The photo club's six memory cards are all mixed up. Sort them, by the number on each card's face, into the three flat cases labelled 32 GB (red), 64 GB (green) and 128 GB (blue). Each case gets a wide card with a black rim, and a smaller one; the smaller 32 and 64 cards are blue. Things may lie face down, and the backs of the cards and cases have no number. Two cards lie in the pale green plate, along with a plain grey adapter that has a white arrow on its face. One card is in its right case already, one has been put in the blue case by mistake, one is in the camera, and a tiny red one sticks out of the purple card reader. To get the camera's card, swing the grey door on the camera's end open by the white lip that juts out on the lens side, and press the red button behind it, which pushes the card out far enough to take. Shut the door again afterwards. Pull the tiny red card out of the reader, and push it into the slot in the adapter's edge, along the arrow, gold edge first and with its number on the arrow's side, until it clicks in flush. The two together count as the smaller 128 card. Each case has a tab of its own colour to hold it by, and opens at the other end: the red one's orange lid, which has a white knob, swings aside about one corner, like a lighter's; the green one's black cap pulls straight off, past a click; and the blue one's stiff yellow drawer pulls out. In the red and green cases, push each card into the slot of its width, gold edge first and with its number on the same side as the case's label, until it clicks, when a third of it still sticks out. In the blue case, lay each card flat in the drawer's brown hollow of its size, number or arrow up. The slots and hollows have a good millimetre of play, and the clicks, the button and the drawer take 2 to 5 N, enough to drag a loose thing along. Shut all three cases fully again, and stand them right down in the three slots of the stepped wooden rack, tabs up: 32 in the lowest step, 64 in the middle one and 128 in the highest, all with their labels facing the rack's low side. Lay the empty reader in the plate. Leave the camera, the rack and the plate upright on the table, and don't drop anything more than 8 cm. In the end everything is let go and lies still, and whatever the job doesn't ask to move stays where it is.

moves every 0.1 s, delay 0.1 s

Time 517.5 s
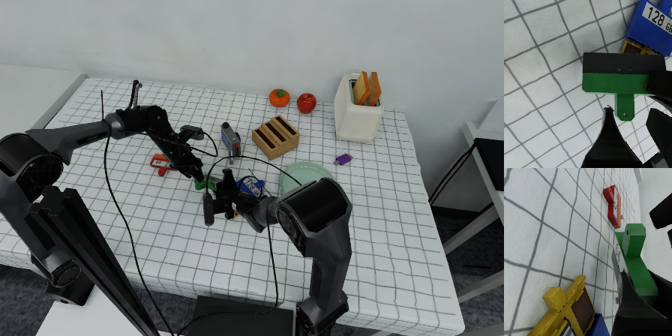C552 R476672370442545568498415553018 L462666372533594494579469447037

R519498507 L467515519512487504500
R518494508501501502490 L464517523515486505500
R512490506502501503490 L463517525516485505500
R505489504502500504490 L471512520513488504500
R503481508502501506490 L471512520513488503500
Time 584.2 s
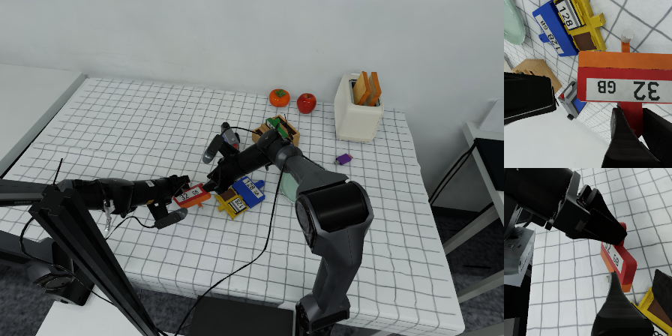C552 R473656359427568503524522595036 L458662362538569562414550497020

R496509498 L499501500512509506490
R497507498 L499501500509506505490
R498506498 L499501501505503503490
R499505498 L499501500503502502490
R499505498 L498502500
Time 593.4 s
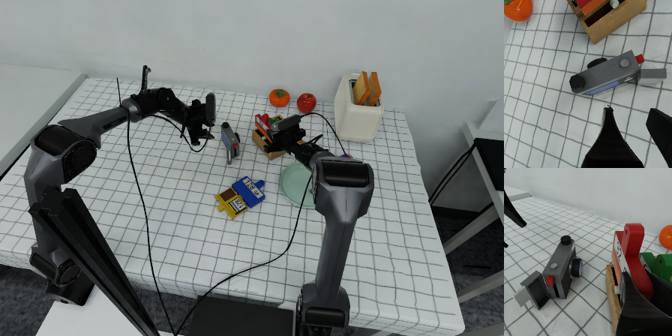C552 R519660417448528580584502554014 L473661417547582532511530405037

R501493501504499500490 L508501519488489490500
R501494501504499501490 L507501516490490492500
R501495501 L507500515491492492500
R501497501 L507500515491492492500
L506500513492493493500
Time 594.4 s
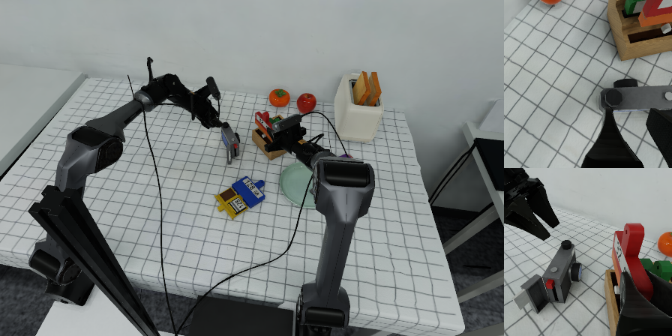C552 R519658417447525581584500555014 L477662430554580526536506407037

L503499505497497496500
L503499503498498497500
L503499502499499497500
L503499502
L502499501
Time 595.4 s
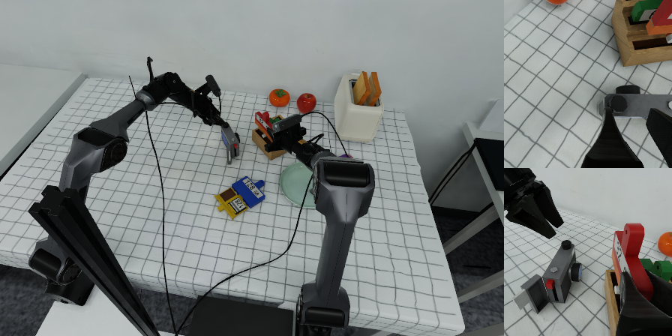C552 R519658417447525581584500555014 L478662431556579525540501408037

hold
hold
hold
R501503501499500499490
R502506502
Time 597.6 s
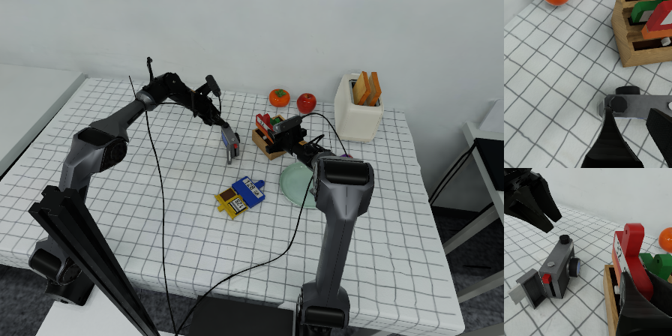C552 R520662417446527580583500556014 L478662431556579525540501408037

R500509500
R500508500
R500509499
R500509499
R500510499
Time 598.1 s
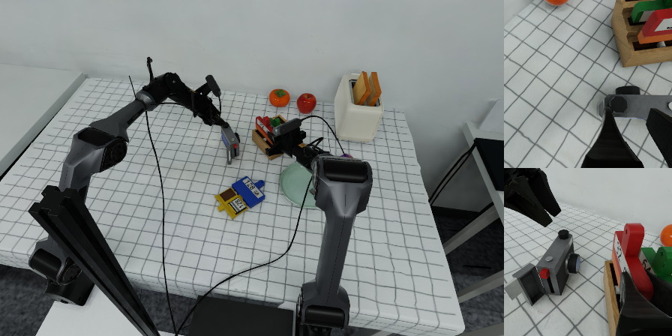C552 R520664418446526580583500556014 L478662431556579525540501408037

R500511498
R500509498
R500507498
R500504498
R500504498
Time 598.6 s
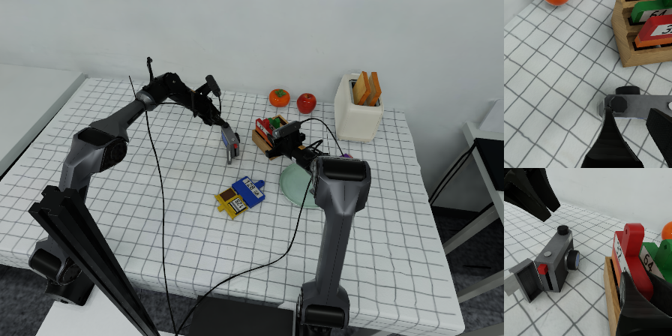C552 R520666418446526580583500556014 L478662431556579525540501408037

R500503498
R500503498
R500503498
R499502499
hold
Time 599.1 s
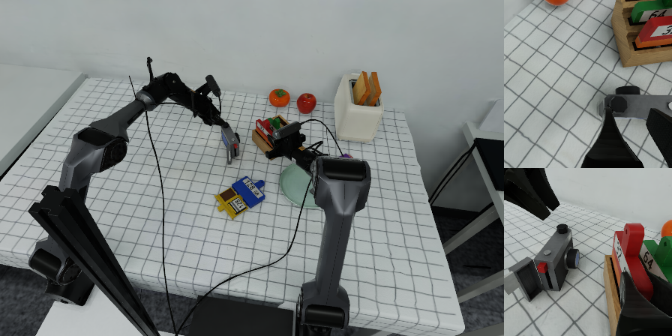C552 R520667417447526580583500555014 L478662431556579525540501408037

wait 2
R499503500
R499505500
R499507500
R499508500
R499506500
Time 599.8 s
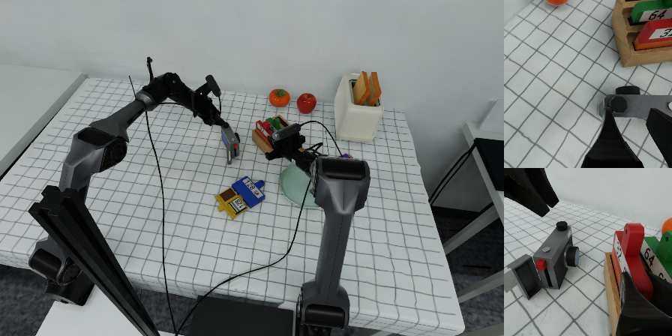C552 R520669418447526580583500555014 L478662431556579525540501408037

R500506500
R500507500
R500507500
R499507500
R499507500
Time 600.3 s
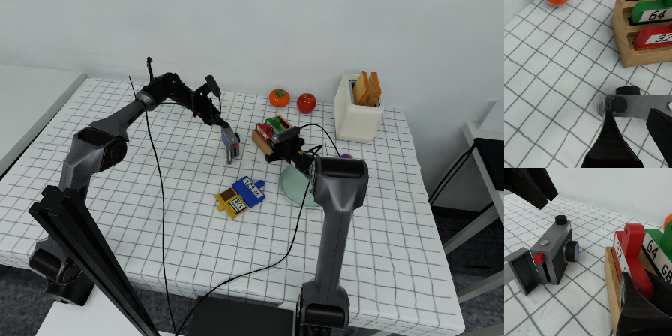C552 R520672418447527580583500555014 L478662431556579525540501408037

R499504500
R499502500
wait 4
R500502499
R500503499
R500503499499500500514
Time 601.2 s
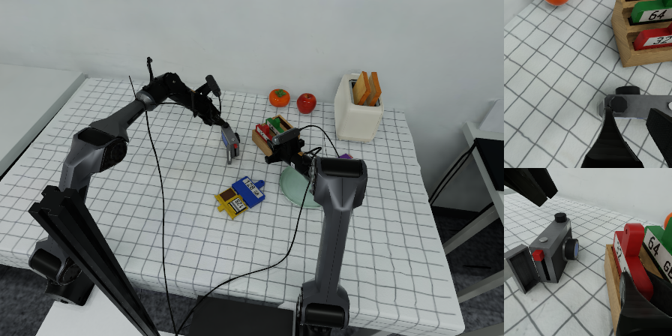C552 R520672418446526580583500555014 L478662431556579525540501408037

R500503499499500500507
R500503499499500500505
R500503499
R500502499
R500502499
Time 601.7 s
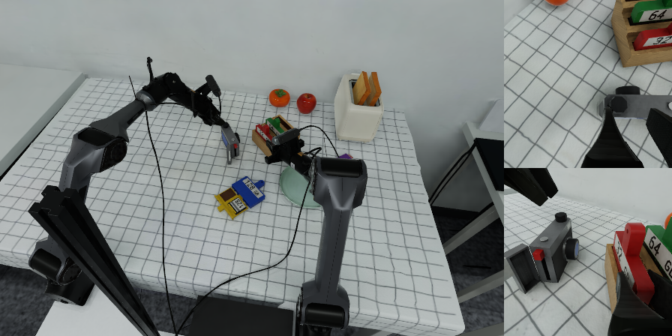C552 R520673417446526580583500555021 L478662431556579525540501408037

R500502499
R507497489 L505506504500500499500
R513492479 L511512507500499497500
R518486474 L513517508500499497500
R520481474 L512519507
R512479481503500498479 L511518505
R504480488503500497479 L511516503
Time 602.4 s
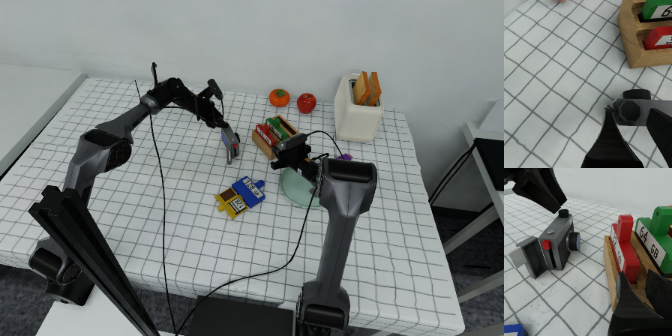C552 R525669408447527580584502555004 L480669434557578526542499409037

R490476494502501495492 L510511502
R481473497501502493500 L509507501
R470474498498503492500 L507503501
R465477498496504492500 L506503500
R467481498495505493500 L505503499
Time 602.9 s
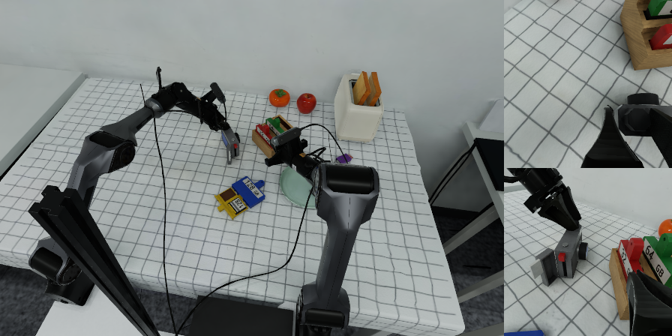C552 R516661407450531581584494554000 L481671435558577526542500409037

R466485498493506494500 L505503499
R464487499492506495500 L504503499
R462487500491507496500 L504503498
R474487501494505497500 L503503498
R474491501493505498500 L502503498
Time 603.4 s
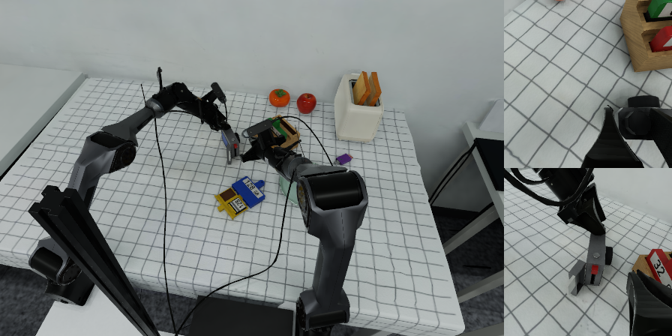C552 R500659405458545579586493550000 L482671435558577527542500409037

R470494501491506498500 L501503498
R463496501489507498500 L501503498
R472497500492505499500 L501503498
R476505500491505498500 L501502498499500500463
R478510500490504497500 L500502498499500500463
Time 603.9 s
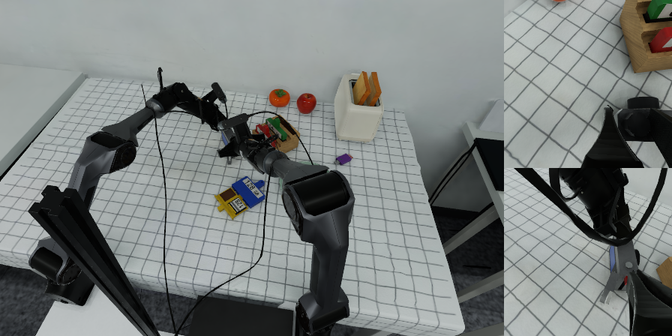C552 R488659404464555575589497545000 L483671435559577526541500409023

R478511500490505497500 L498502500499500500478
R479509499491504498500 L495503502499499501481
R483506500493504499500 L496502502499499501481
R488505501495503498500 L497502501499499501481
R491504502497502498500 L497502501
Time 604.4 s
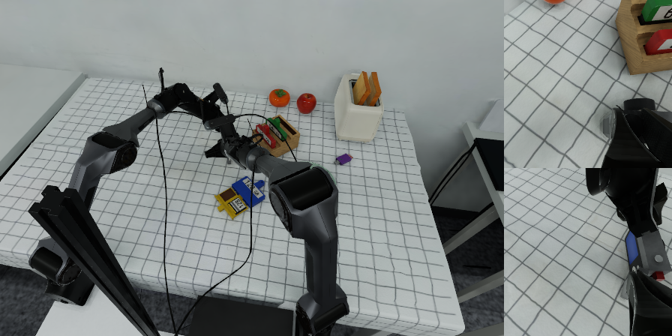C552 R480665404469566569591500541000 L484671435559577526540500409020

R493503502497502499500 L498502500
R494503502497501499500 L498502500
R494502502498501498500 L498502500
R494502502498501498500 L498502500
R495501502 L499502500
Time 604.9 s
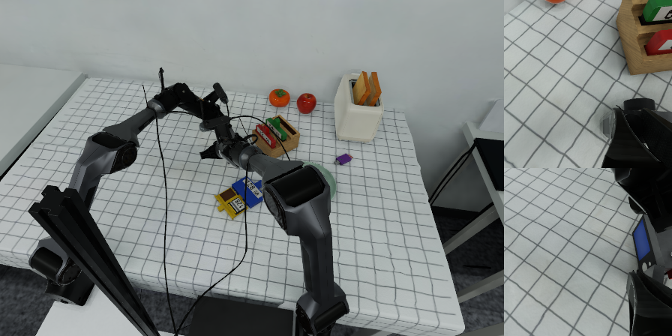C552 R477667403471569566592501539000 L484671435559577526541500409020

R497499502 L499502500
R499497502
R500496503
R500495503
R500495503
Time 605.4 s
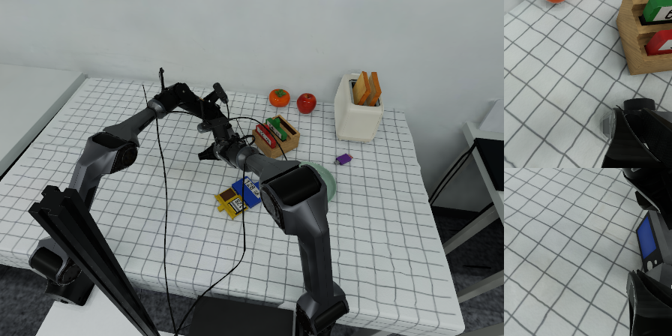C552 R477668403471570566592501539000 L484671435559577526541500409020

R500495503
R500496502
R500498501
hold
hold
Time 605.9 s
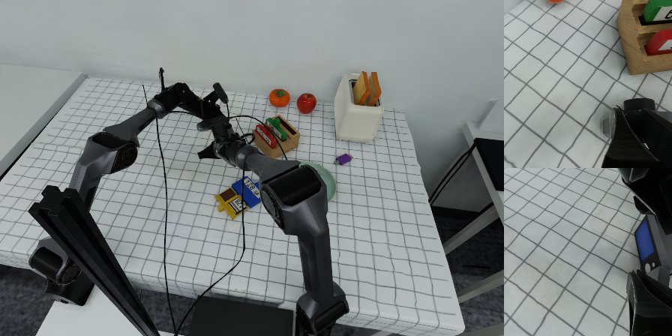C552 R477667404472569566592500539000 L484671435559577526541500409020

hold
R499506500494499500500
R499512500490499500500
R500518499490499500500
R503521499493500501500
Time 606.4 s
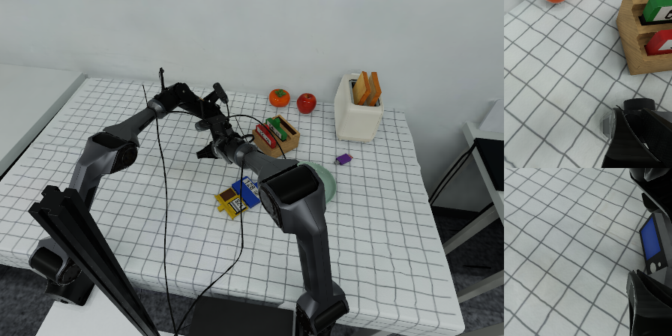C552 R475671403471574560591503541000 L484671435559577526541500409020

R510518500497500500500
R514513500
R519508499
R521505498
R523501498499501501500
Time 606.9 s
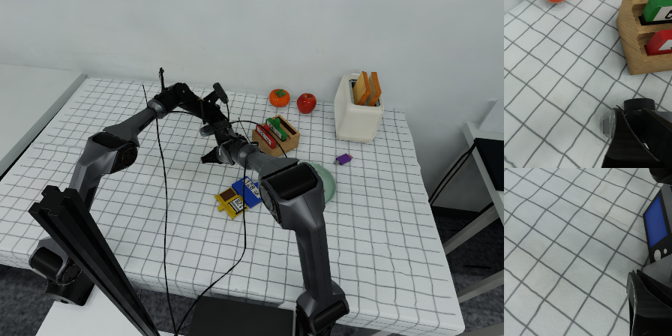C552 R480676402472577557591503541000 L484671435559577526541500409020

R523497499
R523496500499501500500
R524497501498501500500
R524498505
R524499507
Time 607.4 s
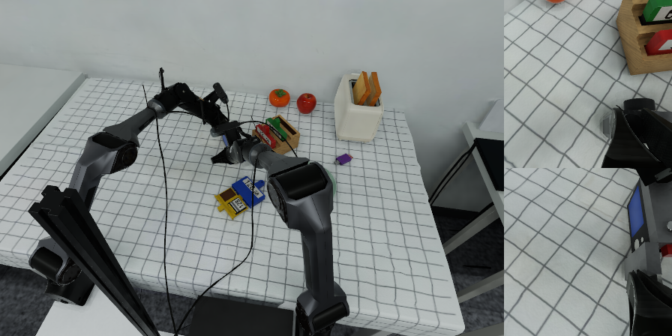C552 R487676403472578556591503542000 L484671435559577526541500409020

R522499512
R519498516502501501500
R513498518
R508499518
R504499516
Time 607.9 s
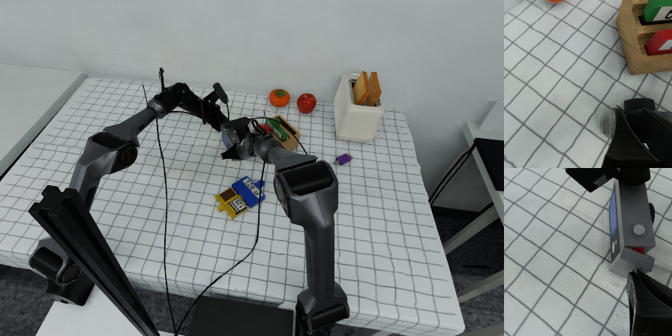C552 R493675408471577556591504541000 L484671435559577526541500409020

R503499514501501502500
R502499510
R503498509
R503497508503502501500 L501500498
R503496508503502501500 L502500498
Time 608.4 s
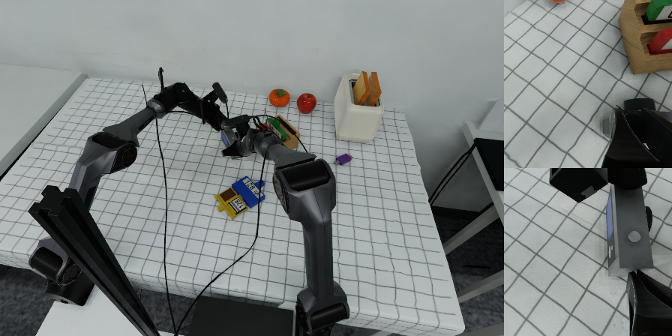C552 R492676410470578555591505542000 L483671435558577527541500409020

R504496508503502501500 L502500498
R503496508503502501500 L502500497
R506494502503502501500 L502500498
R507492497502502501500 L502500498
R508491493 L501500498
R507491490
R506494487
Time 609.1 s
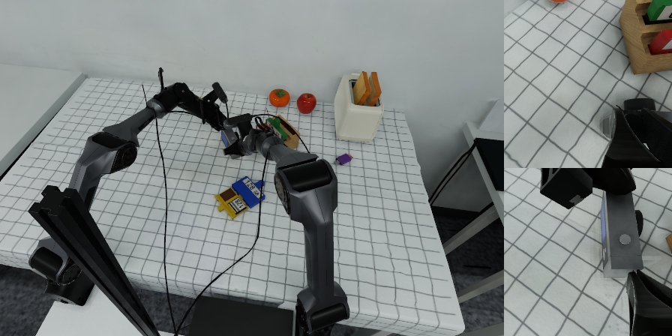C552 R494673410471576559592504540000 L483671435558577527541501409020

R505498485
R504500487
R504499487
R504498487
R503499488
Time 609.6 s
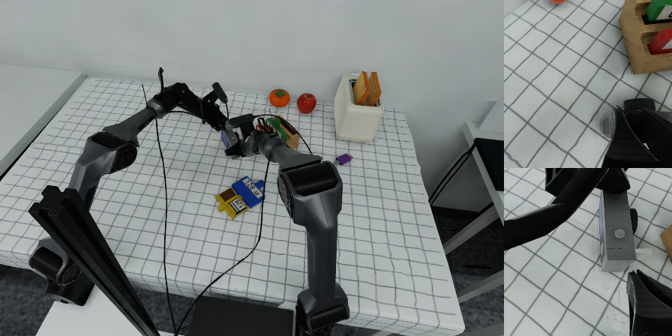C552 R496672407471576559592504540000 L483671435558577527541501409020

R502500490
R501501492
R501501492
R501501492
R501501493
